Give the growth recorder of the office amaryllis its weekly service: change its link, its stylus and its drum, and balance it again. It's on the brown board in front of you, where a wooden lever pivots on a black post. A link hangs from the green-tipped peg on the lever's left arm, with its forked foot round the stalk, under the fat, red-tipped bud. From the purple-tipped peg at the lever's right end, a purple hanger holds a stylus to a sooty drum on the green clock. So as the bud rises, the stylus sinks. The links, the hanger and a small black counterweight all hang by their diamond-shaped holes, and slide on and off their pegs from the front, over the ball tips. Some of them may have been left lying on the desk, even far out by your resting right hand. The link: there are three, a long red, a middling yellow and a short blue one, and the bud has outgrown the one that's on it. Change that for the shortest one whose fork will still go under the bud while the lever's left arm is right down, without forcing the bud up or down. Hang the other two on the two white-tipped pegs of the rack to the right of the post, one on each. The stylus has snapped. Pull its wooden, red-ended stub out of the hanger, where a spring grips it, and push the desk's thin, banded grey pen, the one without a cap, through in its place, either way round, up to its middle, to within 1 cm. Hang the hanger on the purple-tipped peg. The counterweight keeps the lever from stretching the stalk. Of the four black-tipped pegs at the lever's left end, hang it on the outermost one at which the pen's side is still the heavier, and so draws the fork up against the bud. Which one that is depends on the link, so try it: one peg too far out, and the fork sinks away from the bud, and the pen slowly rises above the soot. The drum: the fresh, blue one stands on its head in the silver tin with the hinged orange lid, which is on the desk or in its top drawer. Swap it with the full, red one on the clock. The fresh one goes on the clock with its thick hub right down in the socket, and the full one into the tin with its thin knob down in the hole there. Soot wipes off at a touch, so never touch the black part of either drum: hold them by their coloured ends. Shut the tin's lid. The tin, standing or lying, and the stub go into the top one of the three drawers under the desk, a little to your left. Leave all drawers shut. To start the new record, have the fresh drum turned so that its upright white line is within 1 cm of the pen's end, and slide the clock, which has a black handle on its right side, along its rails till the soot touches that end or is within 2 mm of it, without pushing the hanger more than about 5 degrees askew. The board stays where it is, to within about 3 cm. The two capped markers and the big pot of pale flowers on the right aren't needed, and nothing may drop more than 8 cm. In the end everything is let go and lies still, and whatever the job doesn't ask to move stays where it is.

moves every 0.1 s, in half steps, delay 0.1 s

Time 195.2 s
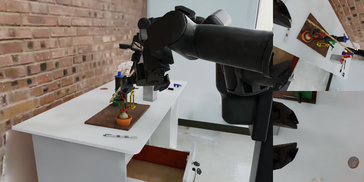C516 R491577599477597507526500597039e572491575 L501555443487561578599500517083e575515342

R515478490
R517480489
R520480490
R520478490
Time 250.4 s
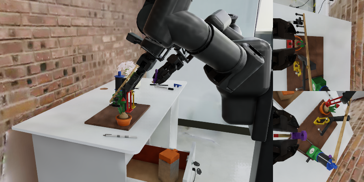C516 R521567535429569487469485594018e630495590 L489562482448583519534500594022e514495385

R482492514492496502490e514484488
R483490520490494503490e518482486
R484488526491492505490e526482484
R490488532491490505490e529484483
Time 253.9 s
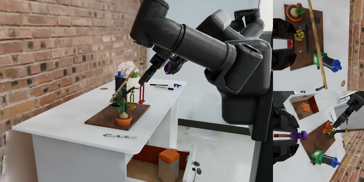C516 R542560562439561450437500577018e659491572 L505563514447580530542493591022e505498415

hold
hold
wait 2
L498512510497498499490e501498515
L496538527489492497490e507490557
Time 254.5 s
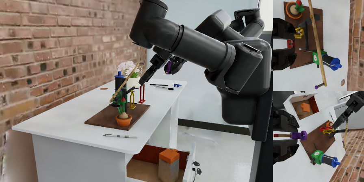C516 R542560562439561450437500577018e659491572 L504564515447580529541494591022e505498420

L492560538483488493490e514486587
L491550531487490496490e515490573
L494522514494494501490e509494534
L497504504
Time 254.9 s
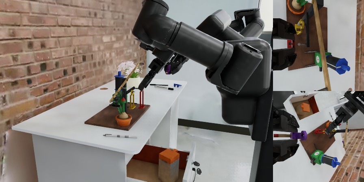C516 R542560562439561450437500577018e659491572 L503573521448583519535500594022e507496430

hold
L496498497
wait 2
L493500499
L489500501503500501490
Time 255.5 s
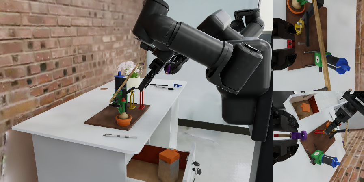C516 R542560562439561450437500577018e659491572 L503573521448583519535501594022e507496431

L488498502
L489500501
L492500502
L490500503e494512497
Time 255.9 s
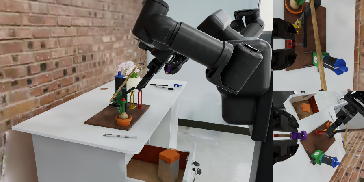C516 R542560562439561450437500577018e659491572 L501572521448583520535500594022e506497430

L491500505e494514497
L493502504
L493500504
L493500504
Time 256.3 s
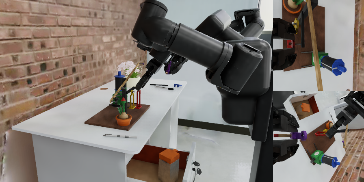C516 R542560562439561450437500577018e659491572 L499572522447583520535500594022e506498430

L493500504
L493500504
L492500502
L490502503
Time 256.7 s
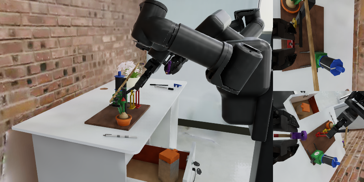C516 R542560562439561450437500577018e659491572 L498572523447583520535500594022e506498430

L492502502
L496502502
hold
hold
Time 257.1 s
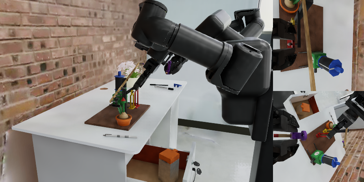C516 R542560562439561450437500577018e659491572 L497572523448583520535500594022e506498430

hold
L501504502
L499508503496500497490
L499506503496500497514
L500502500499498498510
L502500499500500500508
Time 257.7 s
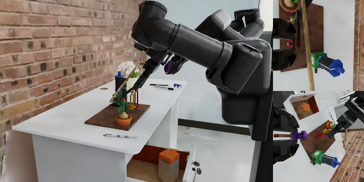C516 R542560562439561450437500577018e659491572 L497573523448584519534500594028e506499431

hold
hold
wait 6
L506490499e502496499
L518472495e504486495
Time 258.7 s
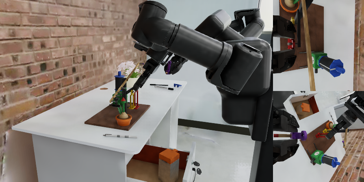C516 R542560562439561450437500577018e659491572 L497573523448584518535501594030e506498431

L520466494e506484495
L510480497e503490496
L501494497
hold
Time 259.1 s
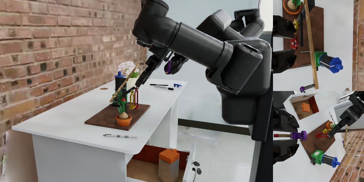C516 R542560562439561450437500577018e659491572 L500569522448584519535500594030e506496429

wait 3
L495494482e496500479
L488482450501500497500e493498438
L487478444504500498500e494498427
L493486470e497500459
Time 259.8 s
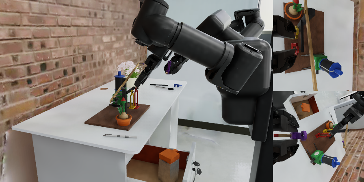C516 R542560562439561450437500577018e659491572 L498566515449584519534499594030e506496423

L501496493
hold
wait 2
L493504490e501500488
L481512467499500503500e502496470
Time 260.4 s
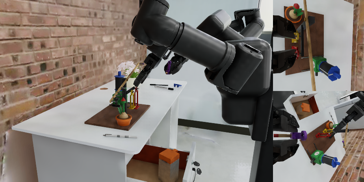C516 R542560562439561450437500577018e659491572 L498566513449584520535499594030e505496418

L477516460e502496465
L488510477e502498481
L497502495
hold
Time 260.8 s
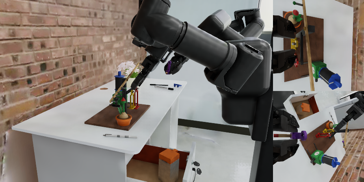C516 R542560562439561450437500577018e659491572 L495567508448583519535500594030e506496414

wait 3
L498506501498500501505
L496510502498500501505
L492512502
L492510502
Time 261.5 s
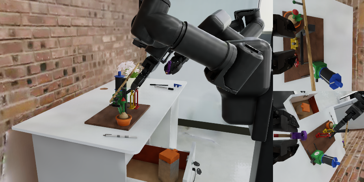C516 R542560562439561450437500577018e659491572 L494569508448583519535501594034e506496415

L494510501
L495510503
L494510501
L494508501
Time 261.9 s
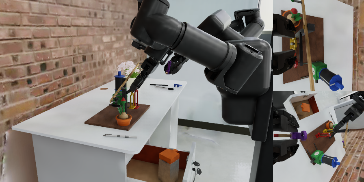C516 R542560562439561450437500577018e659491572 L494570508448583519535501594034e505496415

L494508501
L495508503
L495508503
L495508503
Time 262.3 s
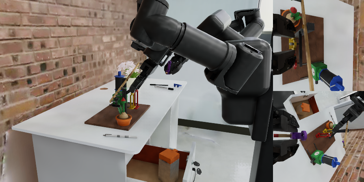C516 R542560562439561450437500577018e659491572 L493572509448583519535501594034e505497415

L494508501
L492508502
L492508502
L496506502
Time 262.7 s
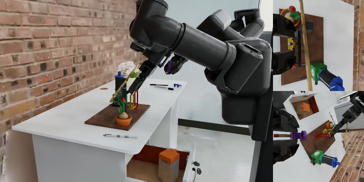C516 R542560562439561450437500577018e659491572 L492573509448583519535501594034e505498416

L498504501500500500466
L498502501500500500466
L498502501500500500475
L500502500500500500479
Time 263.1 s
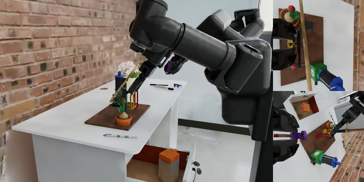C516 R542560562439561450437500577018e659491572 L492573509448583519535501594022e505498416

L500502500500500500479
L500502500499500498479
hold
hold
hold
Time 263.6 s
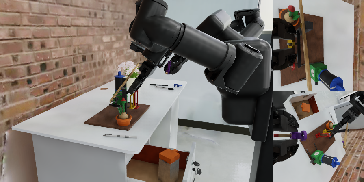C516 R542560562439561450437500577018e659491572 L492573509448583519535501594022e505498416

hold
L504500498
L508496498
L508496498
L510498497
L510498497
